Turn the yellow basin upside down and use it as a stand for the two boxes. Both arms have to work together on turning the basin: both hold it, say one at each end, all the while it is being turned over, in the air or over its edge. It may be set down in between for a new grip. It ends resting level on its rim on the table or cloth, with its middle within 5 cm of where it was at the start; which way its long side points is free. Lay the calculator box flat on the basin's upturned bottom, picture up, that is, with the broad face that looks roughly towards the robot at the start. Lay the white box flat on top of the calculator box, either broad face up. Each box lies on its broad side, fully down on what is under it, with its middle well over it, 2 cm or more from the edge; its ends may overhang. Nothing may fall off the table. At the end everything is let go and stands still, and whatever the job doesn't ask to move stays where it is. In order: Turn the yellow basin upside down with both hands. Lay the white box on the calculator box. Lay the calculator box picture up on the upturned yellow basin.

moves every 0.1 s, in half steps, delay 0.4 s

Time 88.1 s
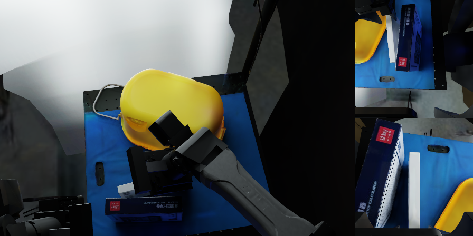C566 R493705306457590494473493596047 L444684276541587526512523403067

R502538502
R501532504
R499522506
R499516506
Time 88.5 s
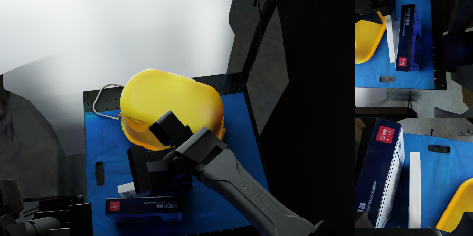C566 R493706306457590493473494596047 L444684276541587526512523403067

R499516504
R499516504
R502516502497500504460
R502514502498500502460
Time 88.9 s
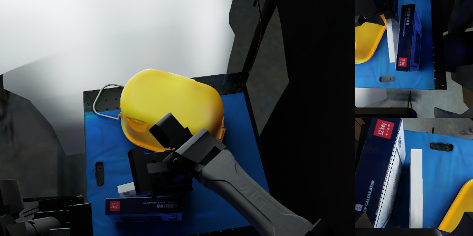C566 R493709306457590493473495596047 L444684276541587526512523403067

R502510502498498502466
R497502504502498502486
R497502506502498500490
R497502506504498501490
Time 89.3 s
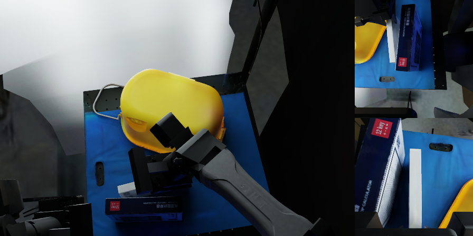C566 R493710306456590492473496596024 L444684276541587526512523403067

R499502506504498501490
R499502506
R499502506
R499502506
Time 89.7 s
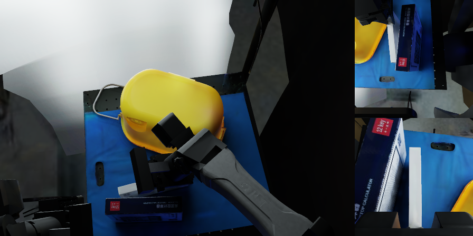C566 R494710305456589491473497596011 L444684276541587526512523403067

R499502506
R499502506
R499502506
R499500506
R499500506
R499500506
R499500506
R499500506
R499500504
R499500504
R510472502510502502490
R520446499515502504490
R522440499517500505490
R534416503522502503490
R544392505525504506490
R542388503523506508490
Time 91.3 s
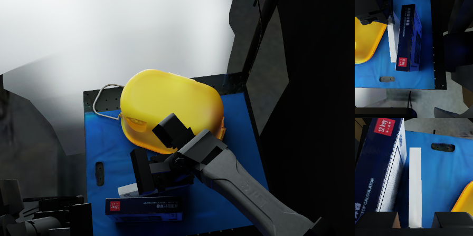C566 R494710305455589491472496596011 L444684276541587526512523403067

R547374509528504515490
R546368513535502520490
R543378511533502519490
R544376517537502520490
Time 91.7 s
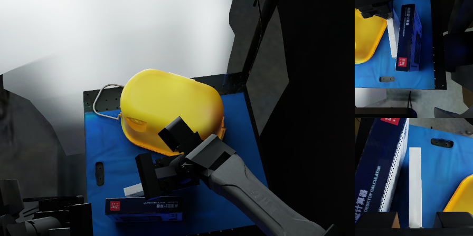C566 R498708306457590498471488595011 L444684276541587526512523403067

R541376525539500520490
R541380525539500520490
R545378525541500521490
R548374528545498523490
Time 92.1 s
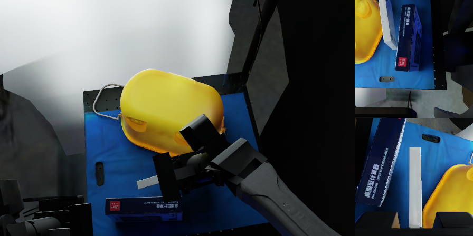C566 R507698309454588510472475593011 L444684276541587526512523403067

R543376525543498523490
R544376527547498524490
R546376532551496526490
R533390523545494523490
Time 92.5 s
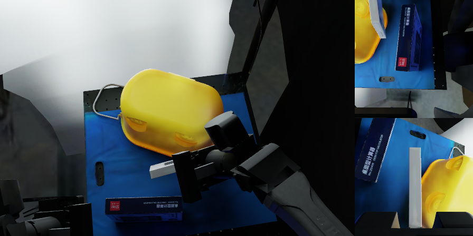C566 R515689313451584523473460588012 L444684276541587526512523403067

R538400526547494526490
R540406531554492527490
R544418531558490529490 L528506513498502500500
R547420536560490528490 L555510525496504499500
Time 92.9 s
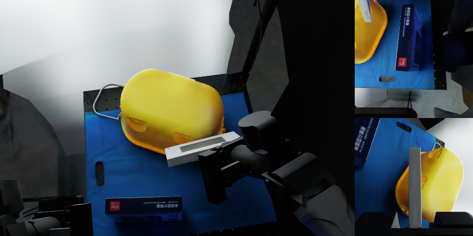C566 R525681318448577537475445580012 L444684276541587526512523403067

R525410534556488527490 L558510529496504499500
R518404537560488528490 L557512535496502499500
R524402540565488526490 L555512539496498501500
R523400536561490526490 L545508537
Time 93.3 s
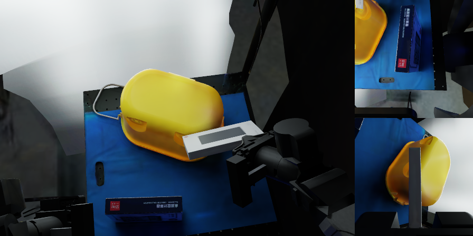C566 R535681321445569547478433571012 L445684276541588525511523403067

R533402538563492524490 L556504543500498502500
R534400542567492523490 L557500548500496502500
R527400535562490520490 L547496548
R529402535564490520490 L529492537506494501500
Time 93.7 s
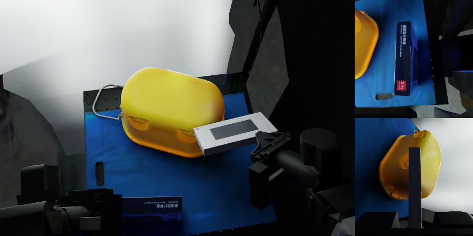C566 R544685326439555557483420558011 L458687280544588517504517402067

R525404534564488518490 L504488525508492501500
R519414531560486518490 L493486519508492501500
R505420521546486513490 L491486517508494501500
R497418518544484513490 L491486517508494501500
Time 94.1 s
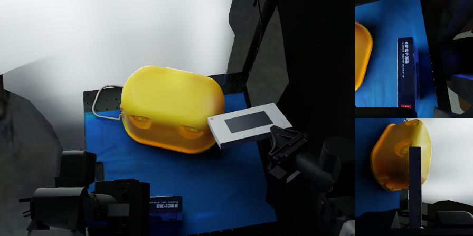C566 R553686331438541567488411544012 L469690284544589512500513401067

R496412515545484511490 L491486517508494501500
R498418514543484511490 L494486515508496501500
R502428511535488512490 L496490512506496501500
R499430508531490511490 L497494506
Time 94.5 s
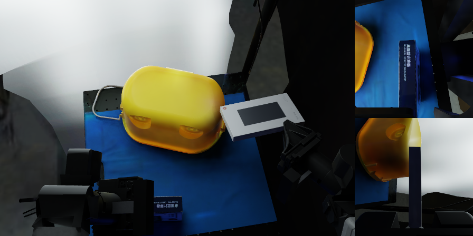C566 R560687335437527573493405529011 L469690284544589512502513401067

R497430506531488511490
R497432506529488509490
R499436506527490508490
R497438504523490508490
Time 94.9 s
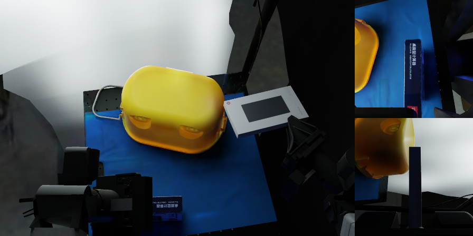C566 R562686338435518574494402519011 L469688286544589516503516401067

R492438501521490507490
R488438498517490507490
R486440498515492506490
R486444498513492506490
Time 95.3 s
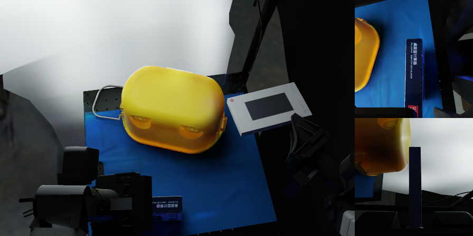C566 R565685339434511574496401511011 L468688287543589516504516401067

R488446498513492506490
R488448500511492506490
R492454501512494504490
R495458503510498502490
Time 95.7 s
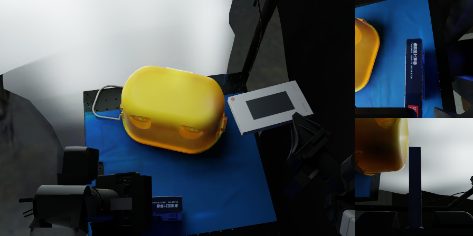C566 R565684339433509574496400508011 L468688287543589516504516401067

R499464504510500500490
R502472502508500499490
R502484500
hold
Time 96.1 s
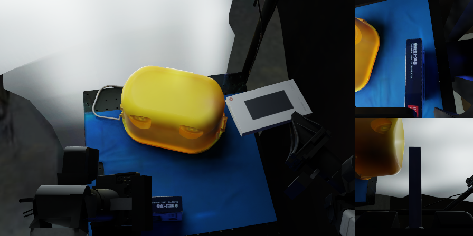C566 R563683339431506572499400507011 L468688287543589516504516401067

R502506500
R502506502
R502506500
R502506500
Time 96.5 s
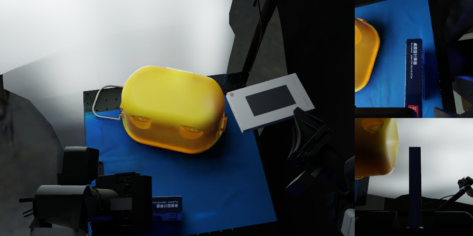C566 R563677339430502572499400502011 L468688287543589516504516401067

R502506500
R502506500
R502506500
R500506500
R502506500
R502506500 L502520502492502501500
R500506500 L501534506484502499500
R500506500 L501542508482502499500
R502506500 L501552508480502499500
R500504500 L500552502482502499500
R500504500 L500546500486502500500
L502542500488502498500
L502544498490502498500
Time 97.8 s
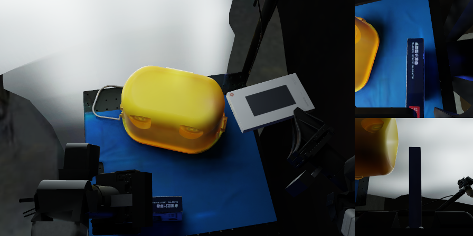C566 R563677339430502571499400502011 L468690288543589514504513401067

L502550498490502498500
L502554500490502498500
L502548502492502499500
L501540504494502499494
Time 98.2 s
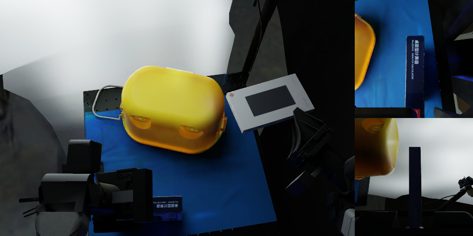C566 R563678339430502571499400502011 L468693288543589511504510401067

L502536502494502499494
L502534502492502499500
L502532500492502499500
L502532500492502499500
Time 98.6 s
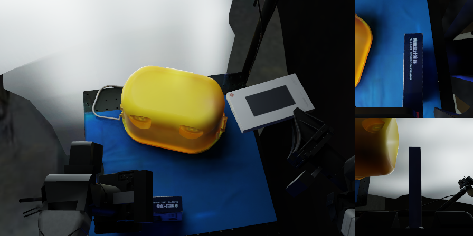C566 R563678339430502571499400502011 L468695288543590510504509400066

L502528498492502499500
L502518498
L502506500498500500460
L502498500502500498460
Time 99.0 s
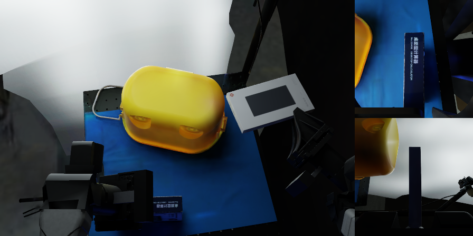C566 R563678339430502571499400502011 L468697288543590509504508400061

L502498500500500498460
L502498498500500498471
L502498498500500500473
L502498498500500500473
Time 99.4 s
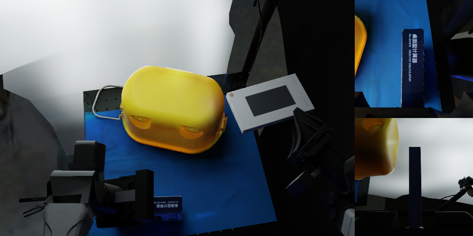C566 R563678339430502571499400502011 L468700288543590507503506400039

L502498498500500500473
hold
hold
hold
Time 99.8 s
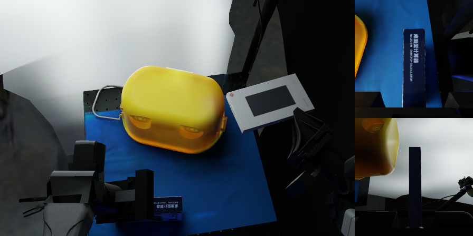C566 R563678339430502571499400502011 L468700288544590507503506400028

hold
L500470486506498499490
L500444474512498500490
L502440472514500500490
L504422474516498499490
L505418479517494495490
L509422491507484483490
L515420506502476472490
L523424524500470462490
L528436531495466457490
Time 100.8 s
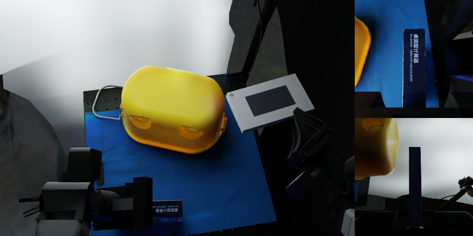C566 R563678339430502571499400502011 L468694285544589511503511401028

L531450533489466454490
L535456534485466451490
L535450536487466451490
L536444538490466450490
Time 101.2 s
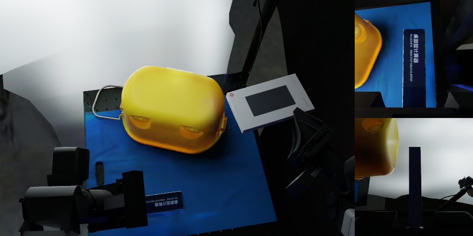C566 R563678339430502571499400502011 L469684286550585518516511402028

L536438544492466450490
L535438548494464448490
L534436552496464449490
L534436554496464449490
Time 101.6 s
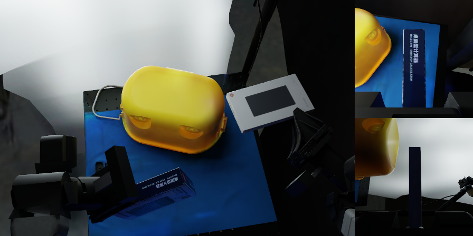C566 R563678339430502571499400503011 L471681290562576521534498406028

R502490498 L534438554496466449490
R505480495 L532440552496466447490
R505470493 L531448549494466446490
R507460491 L529448547496466449490
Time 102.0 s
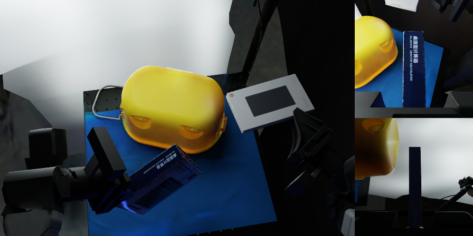C566 R563678339430503571499400503011 L474676295570565529550484415028

R510452489 L529442547502466450490
R509450491 L529432547508468451490
R509450493 L529430549512468451490
R507448495 L526432553512468451490
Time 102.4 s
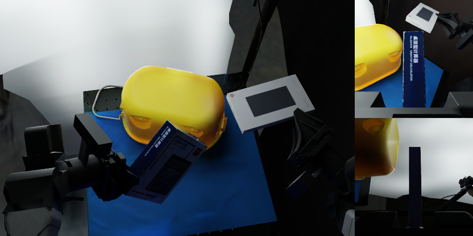C566 R563677339430503572499400504011 L477676301576553538561465429028

R505452497 L526434555512468451490
R502458498 L524434554511468453490
R500468500 L522430554513466456490
R500472502 L522428554515464458490
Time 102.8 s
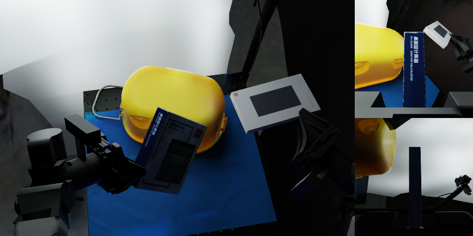C566 R565673337431503572499400504011 L480678306576542550565447446028

R500472502 L520426556515464458490
R500472502 L517424557515462458490
R500476500 L515426557514460460490
R498488498 L513434557514458460490
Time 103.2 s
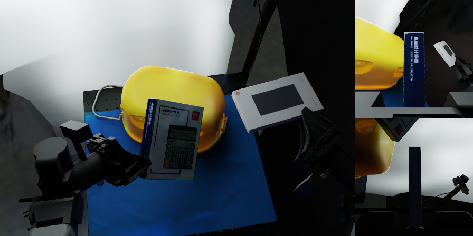C566 R565671336431503572499400504011 L482680311574531560561431461028

L511444556511458457490
R500504500 L509450558509458457490
R500506502 L506458562509456455490
R502504502 L504462561509456455490
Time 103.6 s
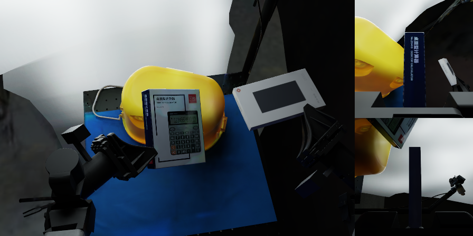C566 R565668337430502572499400502011 L486680316566521572552418476028

L505464559509456455490
L503462559509456455490
L496448548516464466490
L491450545515466468490
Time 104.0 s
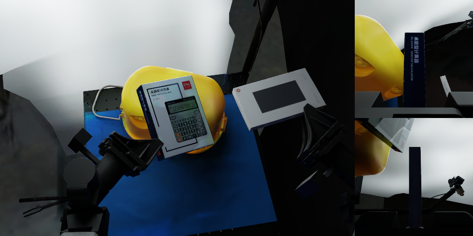C566 R565667336430502572499400502011 L489682322554515583540409490028

L489452541515466470490
L494454540515468470490
L497452530516476476490
L496452528516478478490
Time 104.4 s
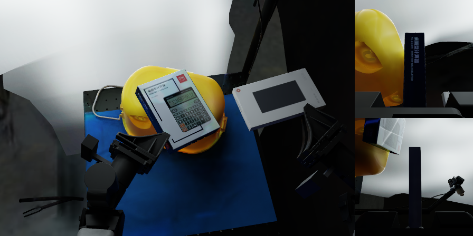C566 R565667336430502572499400502011 L492685327543513589526403502028

L492454527516478478490
L493454529516476478490
L498456528516478476490
L498456526516478478490
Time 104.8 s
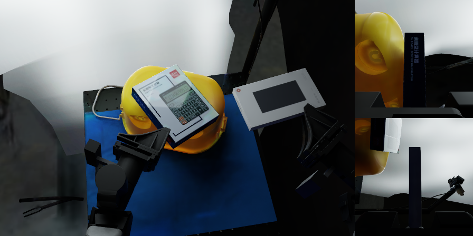C566 R565667336430502572499400502011 L492687330533512594516402507028

L494454523517482482490
L493454519516486486490
L489454517518490491490
L489454517517490493490
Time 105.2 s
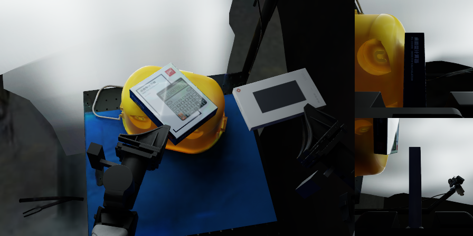C566 R565667336430502572499400502011 L493688332527512595509401510028

L492454515517492493490
L492454515517492493490
L494454513517494493490
L498454510517496495490
